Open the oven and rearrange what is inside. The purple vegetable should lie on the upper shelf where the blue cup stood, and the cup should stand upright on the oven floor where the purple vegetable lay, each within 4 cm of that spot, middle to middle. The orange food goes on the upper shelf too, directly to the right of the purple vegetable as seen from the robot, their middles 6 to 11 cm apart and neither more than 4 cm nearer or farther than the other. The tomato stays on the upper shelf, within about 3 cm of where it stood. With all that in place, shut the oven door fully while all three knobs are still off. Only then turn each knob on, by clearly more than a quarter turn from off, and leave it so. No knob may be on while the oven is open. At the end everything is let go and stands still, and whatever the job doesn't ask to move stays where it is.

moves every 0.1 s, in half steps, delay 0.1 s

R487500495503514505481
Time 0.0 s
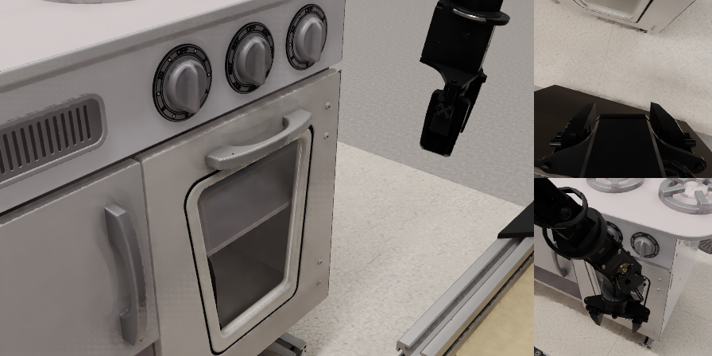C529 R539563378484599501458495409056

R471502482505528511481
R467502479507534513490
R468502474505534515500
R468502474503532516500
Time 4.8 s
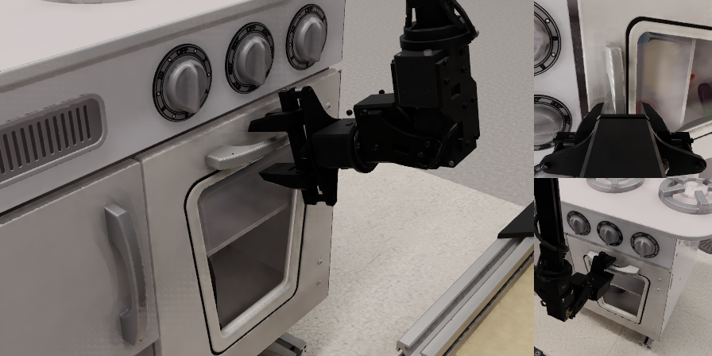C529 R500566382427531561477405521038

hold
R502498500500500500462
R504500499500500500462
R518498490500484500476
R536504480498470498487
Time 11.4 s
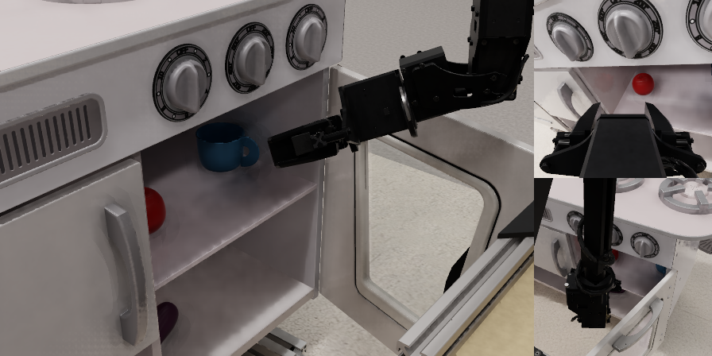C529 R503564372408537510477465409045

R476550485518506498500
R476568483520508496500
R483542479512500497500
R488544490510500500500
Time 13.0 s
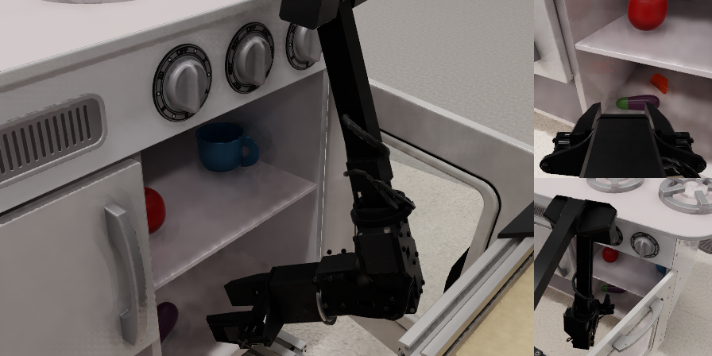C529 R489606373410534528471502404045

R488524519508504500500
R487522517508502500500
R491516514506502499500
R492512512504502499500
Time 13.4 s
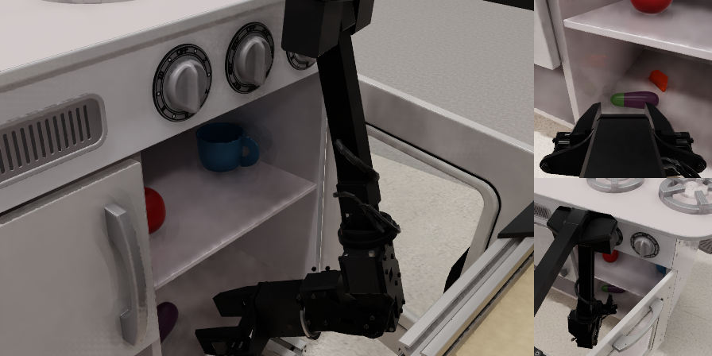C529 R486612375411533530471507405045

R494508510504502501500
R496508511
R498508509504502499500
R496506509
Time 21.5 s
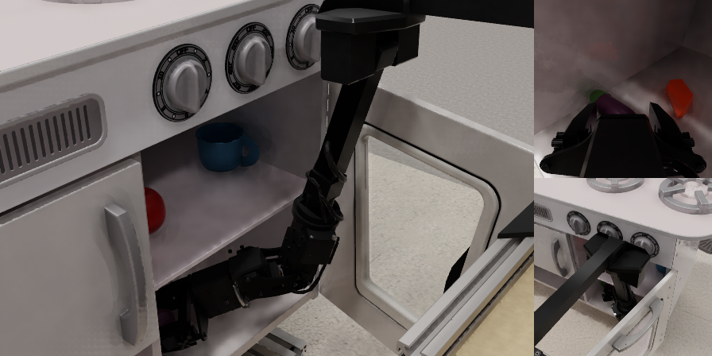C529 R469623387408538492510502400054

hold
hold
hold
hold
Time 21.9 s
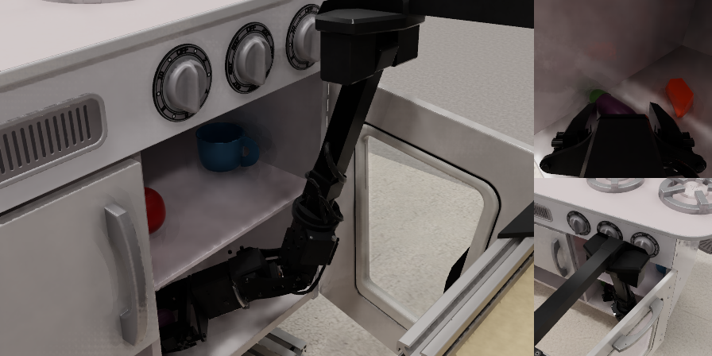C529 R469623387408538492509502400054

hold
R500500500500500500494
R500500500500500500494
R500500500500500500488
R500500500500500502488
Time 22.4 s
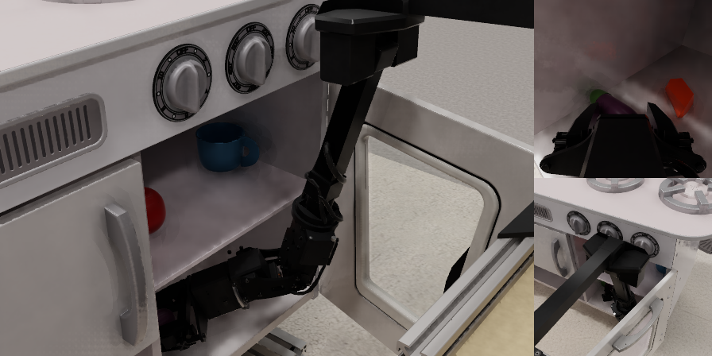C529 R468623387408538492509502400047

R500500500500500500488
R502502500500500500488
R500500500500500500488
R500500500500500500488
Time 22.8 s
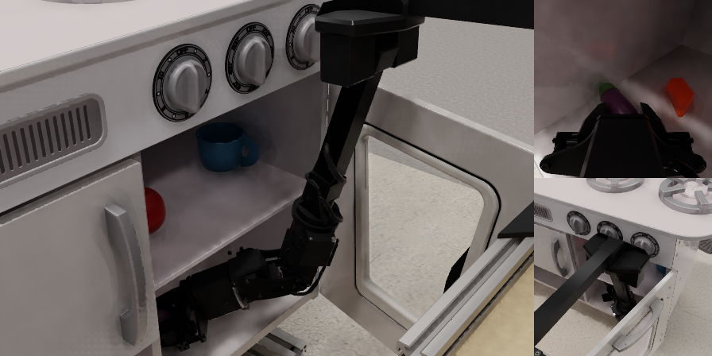C529 R469624387408538492509502400033

R500500500500500500488
R500500500500500500488
R500500500500500500494
R500500500500500500494
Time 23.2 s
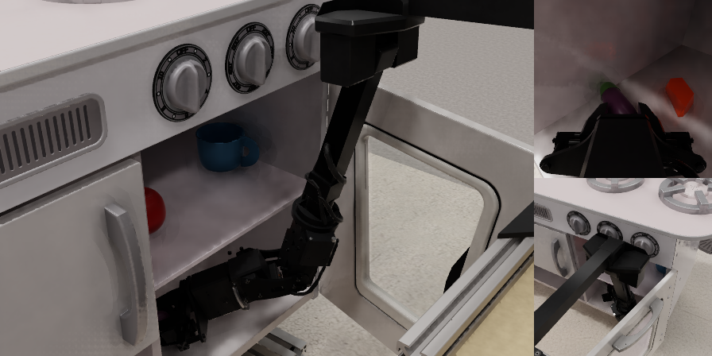C529 R469624387408538492509502400031

R509486502500500500494
R519474504500502500504
R533480501500510500500
R533482503502514502500
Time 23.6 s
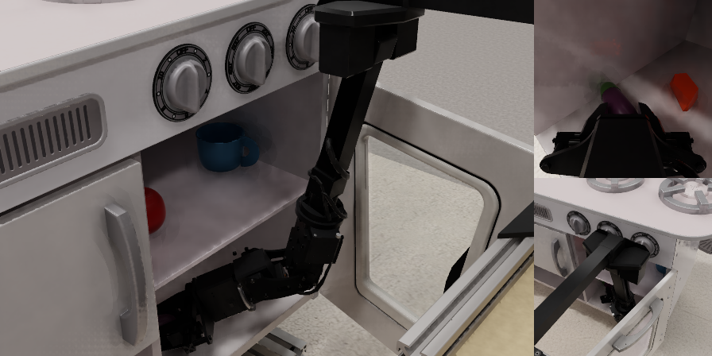C529 R471623386409540493508500400031

R531488499500512500500
R525492501500510502500
R518492500502508502500
R519494502502508502500
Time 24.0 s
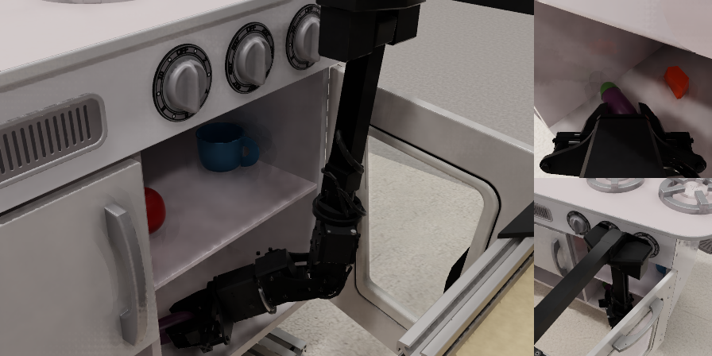C529 R477622385408540501499499400031

R515492503502506502500
R513494501502506502500
R511492504502506502500
R511492502
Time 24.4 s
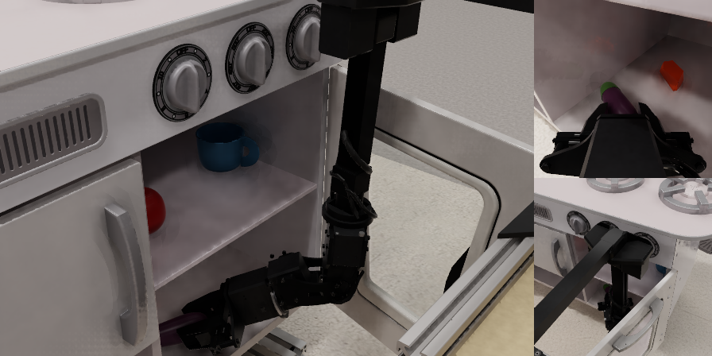C529 R479621384408540504495499400031

R511492502502504502500
R507494505
R503494503
R501494504
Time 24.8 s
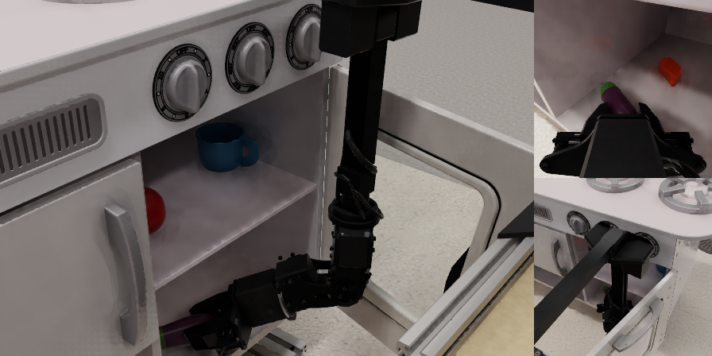C529 R481621384408540506493499400031

R499494506
R499494506
R499494504
R499496504
hold
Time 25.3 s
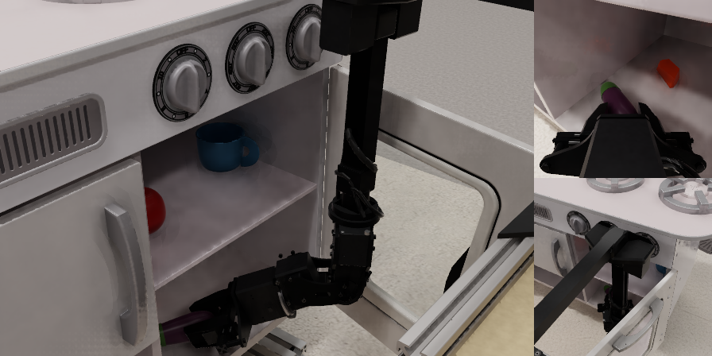C529 R481621384408539506493500400031

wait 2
R525498482500512500500
R548494467500522500500
R555484451497526497500
R550470446497530497500
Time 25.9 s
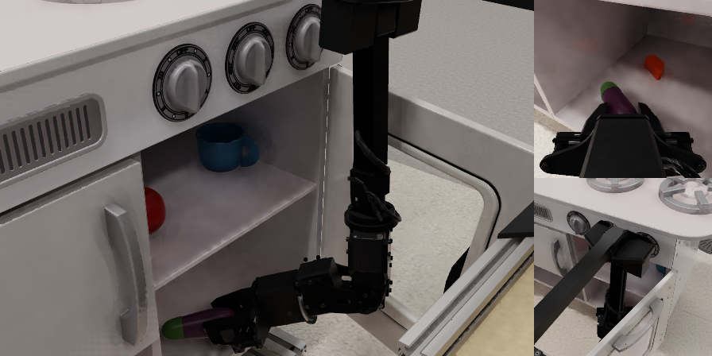C529 R490618383411538523474500403031

R545448443498530498500
R541434446498530498500
R541424452498530498500
R539416453498530500500
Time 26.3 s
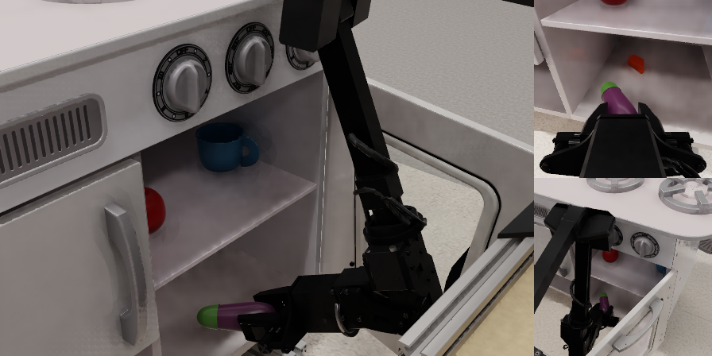C529 R499606374420539546450501413031

R531416463498530502500
R521418467500528502500
R502428481498530502500
R484440491499530504500
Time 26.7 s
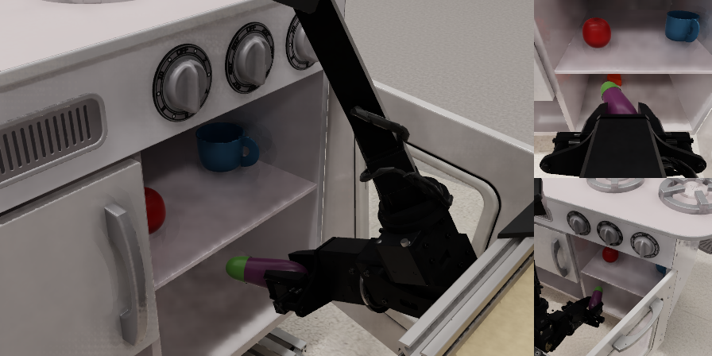C529 R504591370432537563432501427030

R464456506499534504500
R454468514497534503500
R443488529495528505500
R439502540497524505500
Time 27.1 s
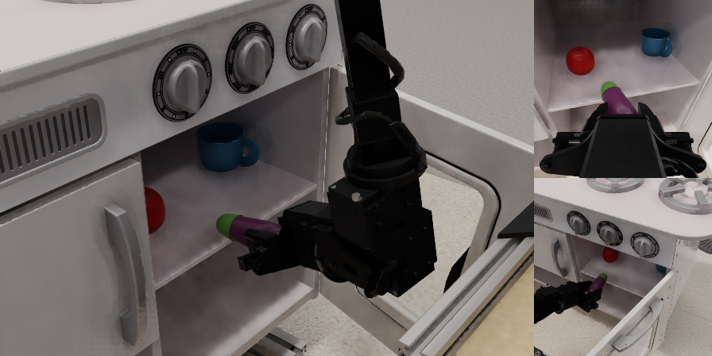C529 R497583372450538578416501446030

R462508531497516503500
R477508534497508503500
R478510538
R478510540
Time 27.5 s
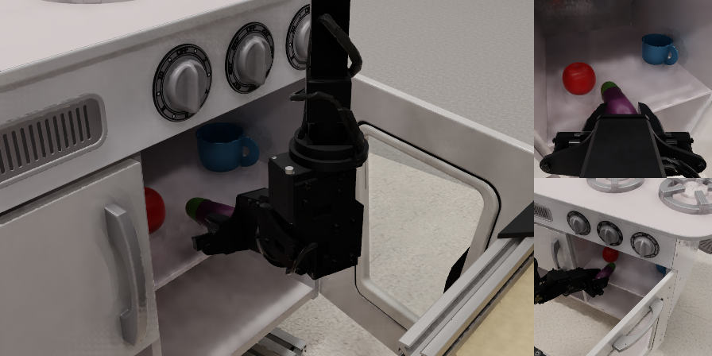C529 R491583380457537582411499454030

R486508528
R486512519
R487516513
R489516515
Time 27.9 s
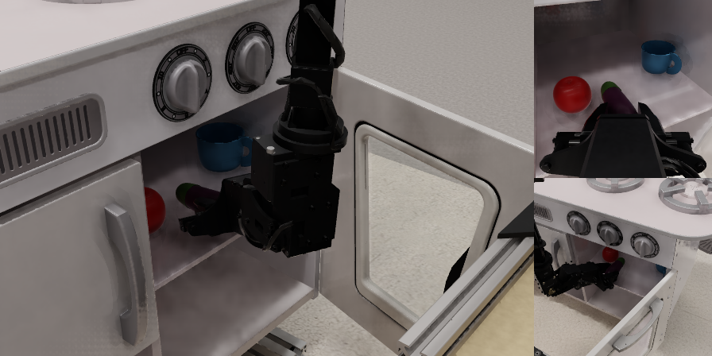C529 R489584386458537583411498455030

R490514512
R492512508
R493512506
R493512506
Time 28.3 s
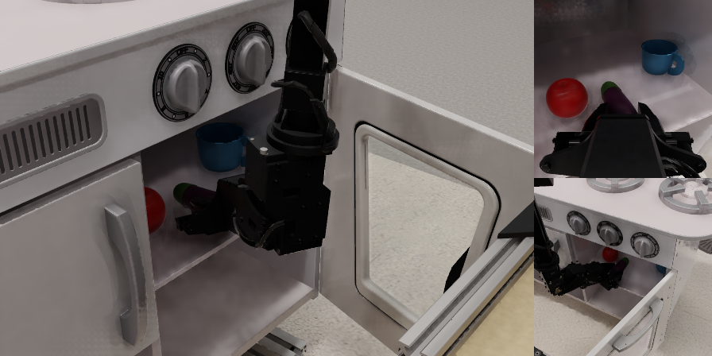C529 R488585388458537583411498455030

R493514506
R493516504
R492514502
R494508501
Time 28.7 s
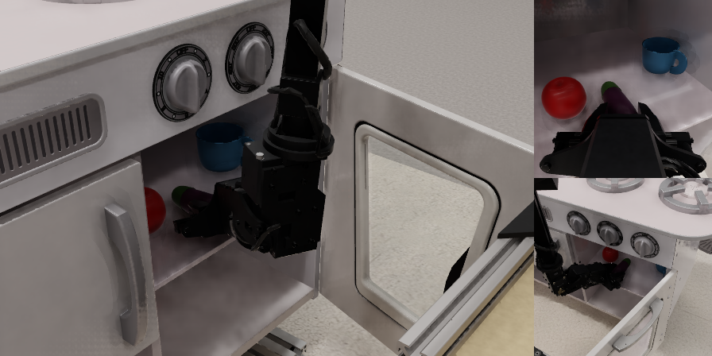C529 R487587389458537583411498455030

R496506499
R498506498
R497506497
R495506497
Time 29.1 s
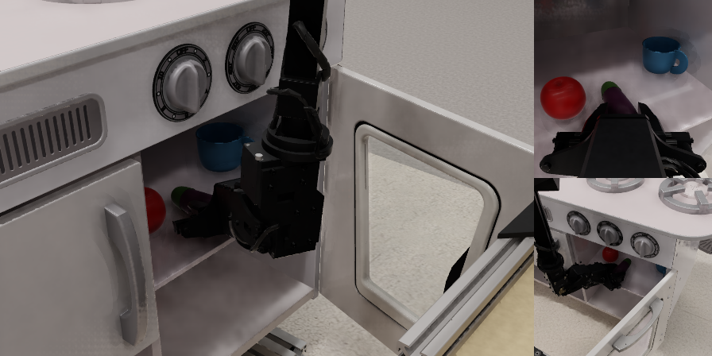C529 R487587389458537583411499455030

R496502499
R500504498
hold
hold
R502500498500498498515
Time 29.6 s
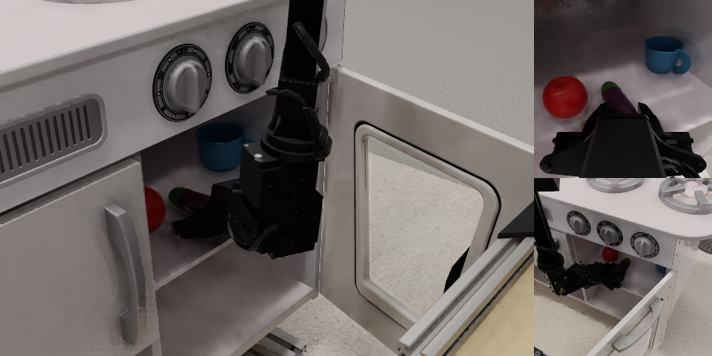C529 R487587389457537582411498454030

R503498495500498498515
R516494472500500500511
R529490446
R524492458
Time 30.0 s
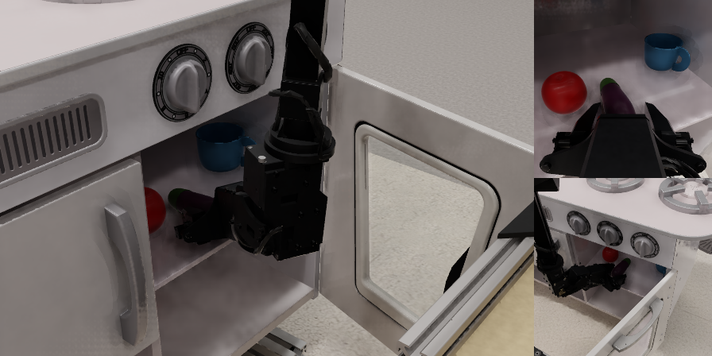C529 R490588386457539582411500454045

R520492459503494503500
R531490456506494509500
R537510461511488512500
R530532469514482515500
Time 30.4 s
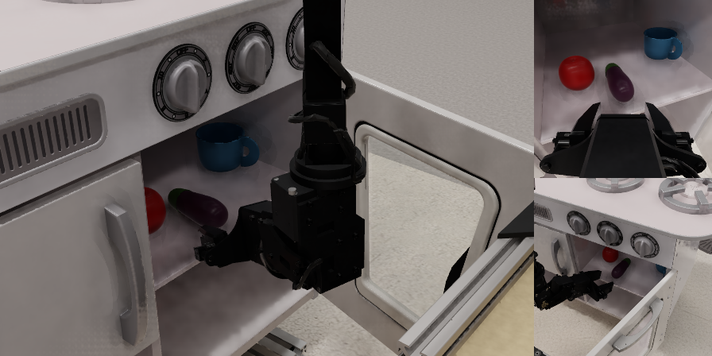C529 R493587377451532581414495449045

R521556485513480513500
R507562496511476514500
R485560514511478512500
R474556530510484510500
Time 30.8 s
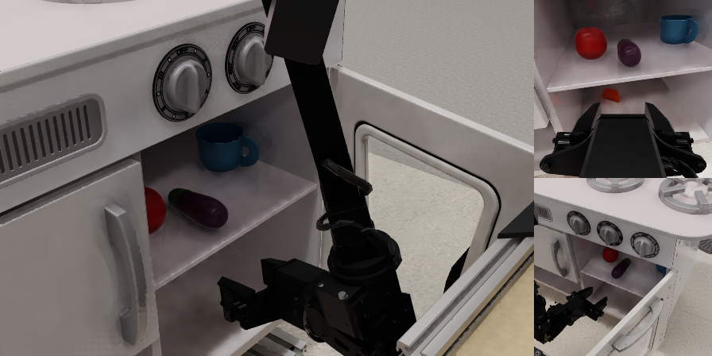C529 R495598374436523573424494435045

R479530527506494509500
R476520530505494505500
R457522538507488503500
R449528546507488505500
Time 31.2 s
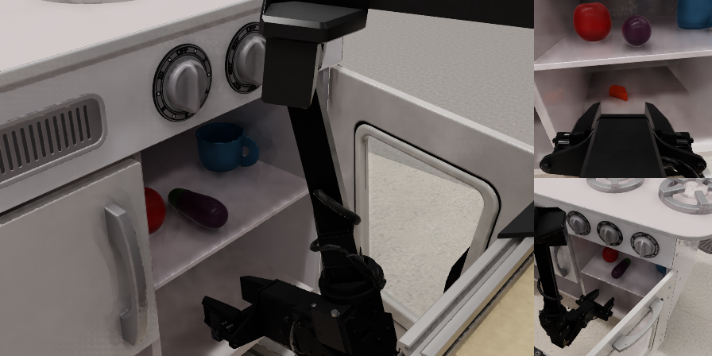C529 R487606380426516566433494426045

R473516537505498505500
R473516535504494501500
R462518539504488499500
R458516542504490501500
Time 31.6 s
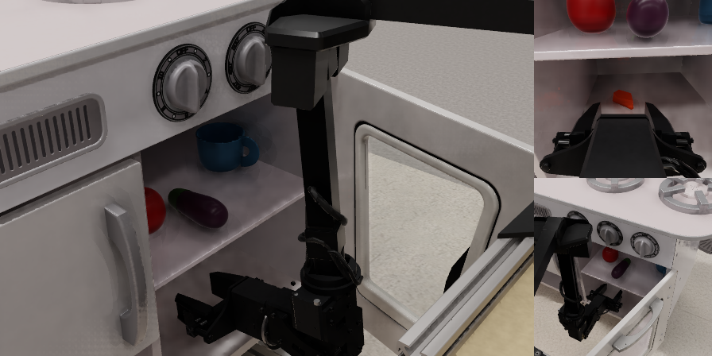C529 R481610386422515561438496422045

R472512541504496501500
R476508530502494502500
R479508525502494500500
R483506526
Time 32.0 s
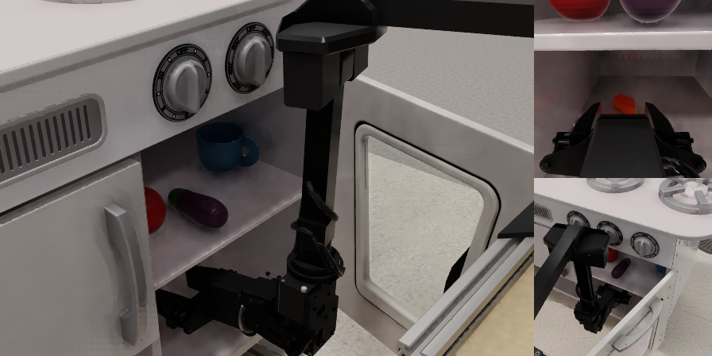C529 R475613392419514557443497418045

R486504519502498500500
R487502513502496500500
R491500514
R493500514502498500500
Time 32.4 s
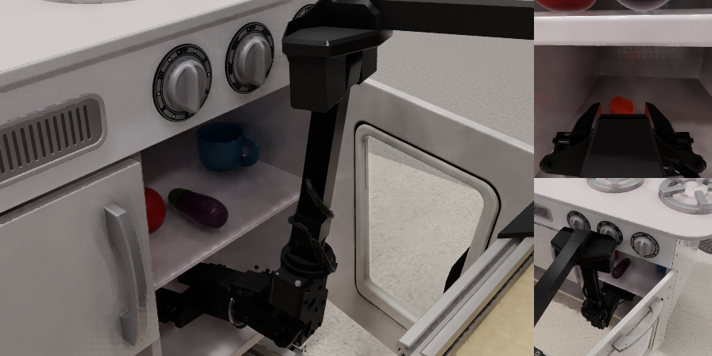C529 R472615396418514555444498417045

R490500512
R492500510
R492500510502498502500
R493500508
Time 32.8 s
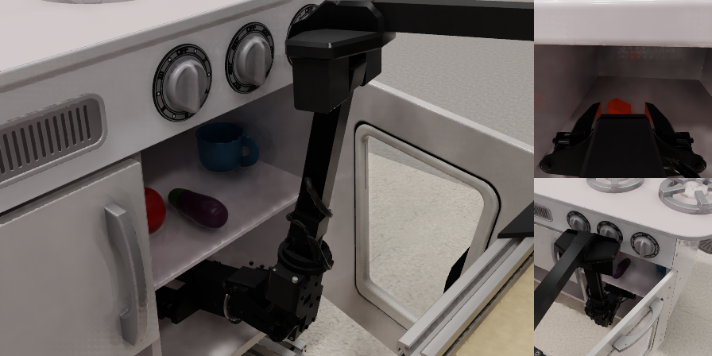C529 R471615397417514553446499416045

R499498506
hold
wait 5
R474500514500504500494
R456502524500506502494
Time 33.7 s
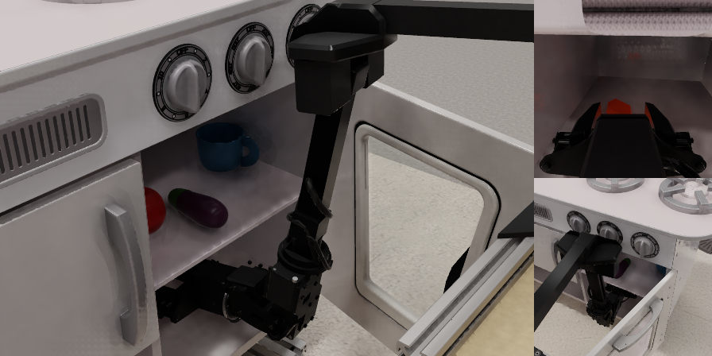C529 R469616399416515553446500416043

R463500516501504504488
R472502514500506502488
R475506516500506500488
R472502512500504502488
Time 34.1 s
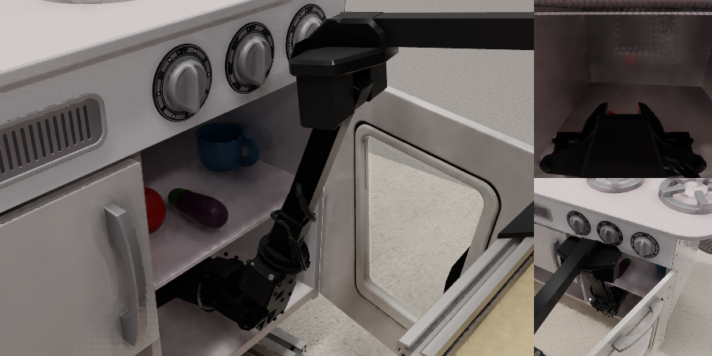C529 R463616404419513557443500418027

R475502510500504502488
R483508506500504500491
R491512504
R492512502
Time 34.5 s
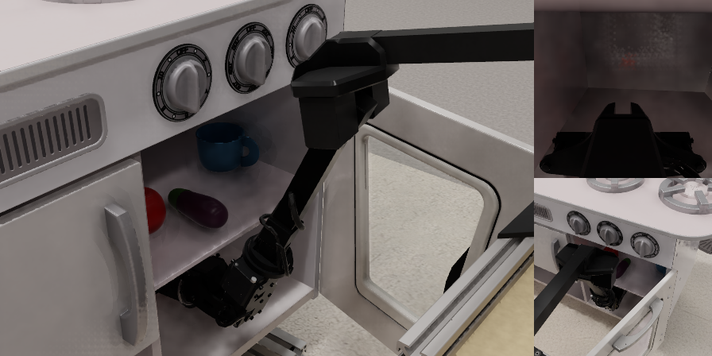C529 R459617406420512558441501419014

R494508501
R498510498
R500514500
R502514500
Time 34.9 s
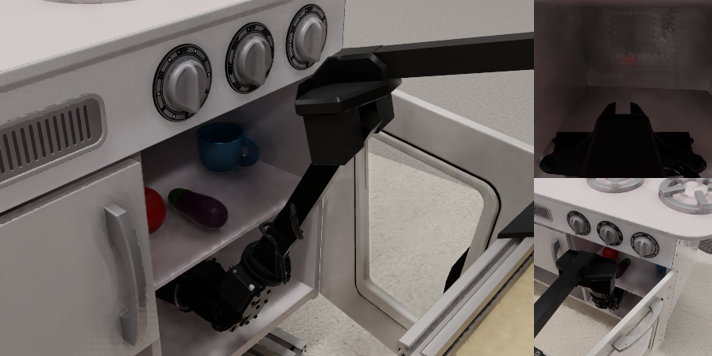C529 R458618407420512558441501419014

R502510498
R502506500
R502506500
R503508497
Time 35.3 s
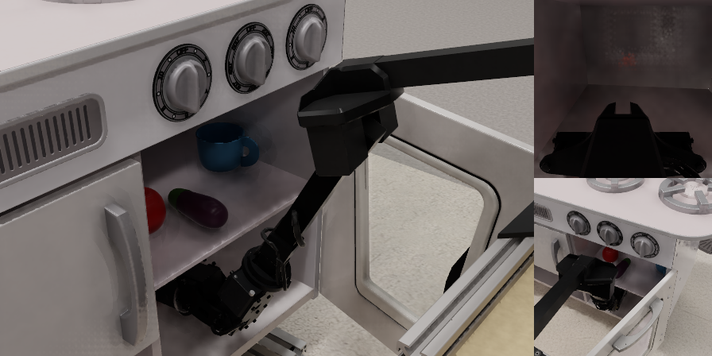C529 R458619407419511558441501419014

R502506498
R503508497
R502506498
R502504498
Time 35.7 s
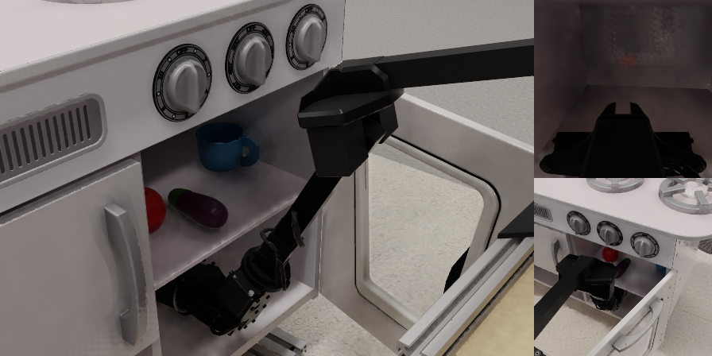C529 R458619407420511559441500419014

R502504498
hold
R502506498
R503512497
R510510498500506500500
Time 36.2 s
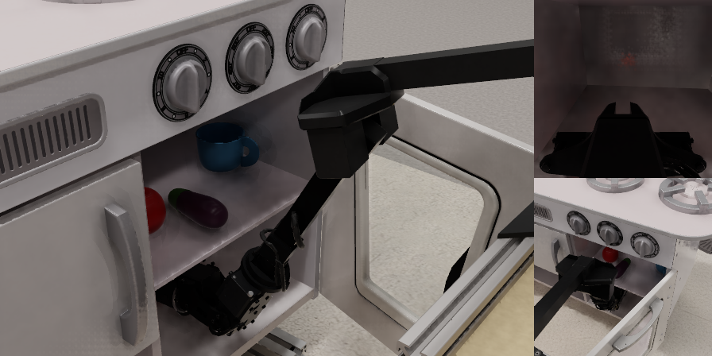C529 R457619407420510559441500419014

R518508496498510500500
R530504495500518500500
R542508497500524498500
R544506496498528498500
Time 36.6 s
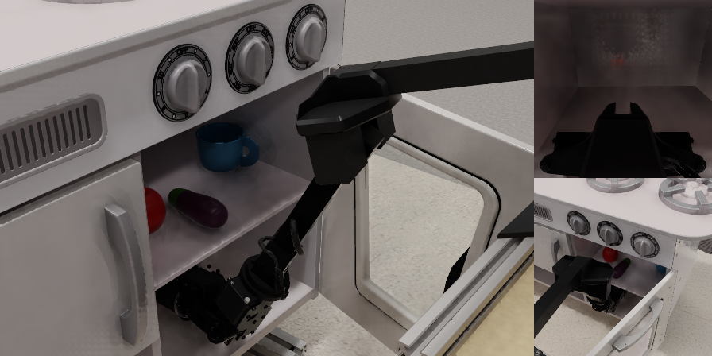C529 R461619407426509567433499426014

R547504500499532496500
R552504503499532496500
R552504505500532498500
R556504510500534498500
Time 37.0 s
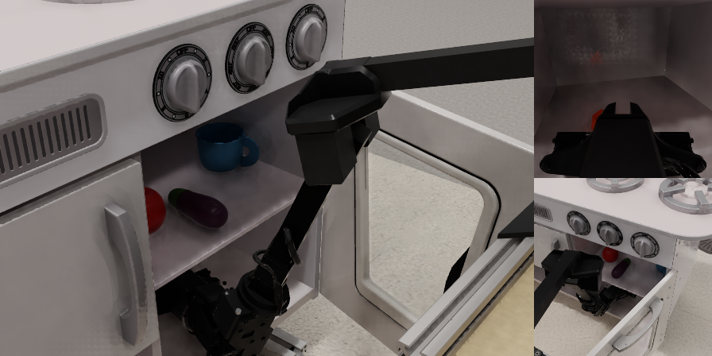C529 R469619406442509581419498442014

R554504511500534498500
R552504513499532496500
R554506513499528496500
R537500510502518498500
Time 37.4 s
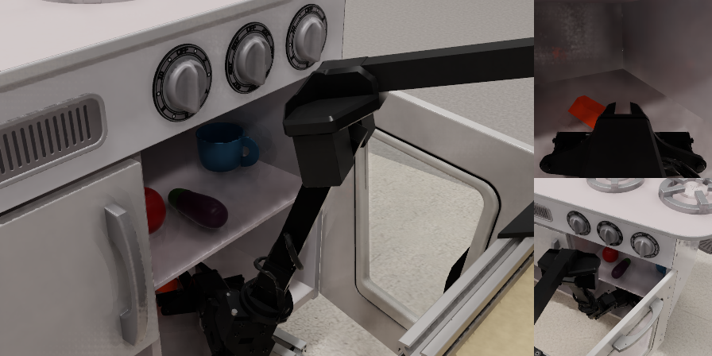C529 R481622408465514592407498464014

R519494510502508502500
R508472508
R504452507
R507450492502494502500
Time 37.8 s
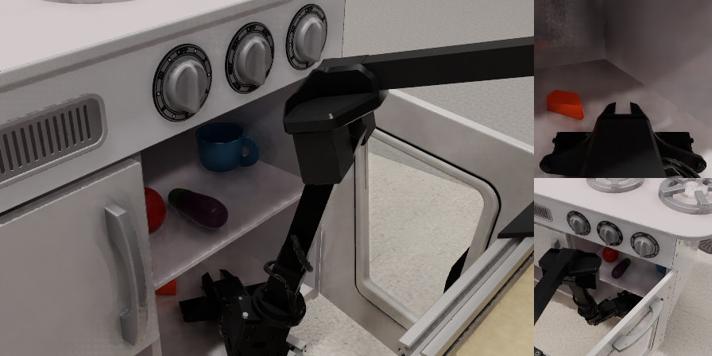C529 R486623408468516593405502468014

R509450484501486504500
R524468470498474500500
R531478463496468499500
R518484482498482500500
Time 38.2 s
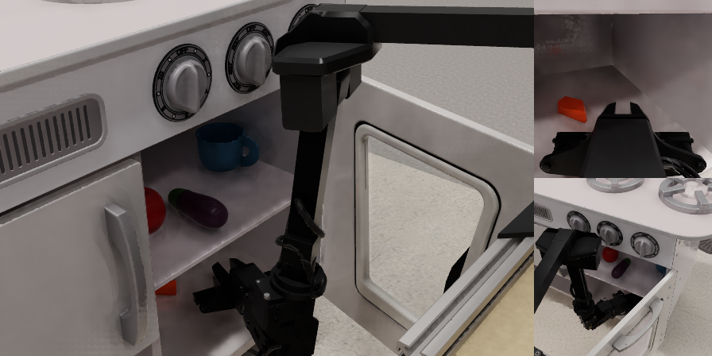C529 R491616401454519587412502453014

R517486486498484500500
R512482479499478504500
R518484480498480502500
R510486492498488502500
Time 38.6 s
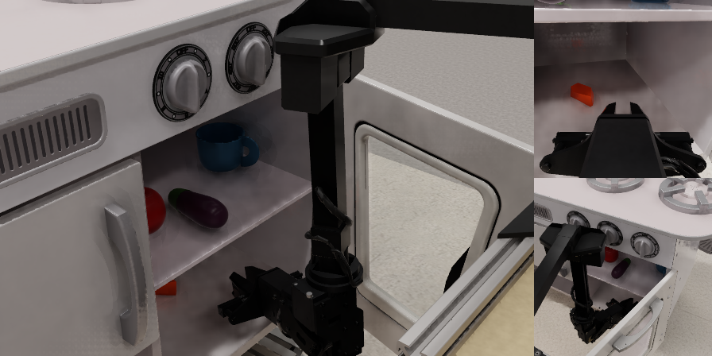C529 R495616397444521580419503442014

R505486495499490504500
R505484493499490504500
R505486493499490504500
R503486495499492506500
